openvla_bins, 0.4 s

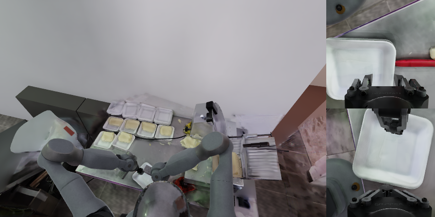R -48 506 1166, -9 57 82, 45 -71 54, 0. L -155 434 1216, 18 48 86, -79 -45 42, 46. Camera 1248, 2 -66 -75

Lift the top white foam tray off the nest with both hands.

128 119 118 128 128 128 0 129 118 118 128 128 128 114
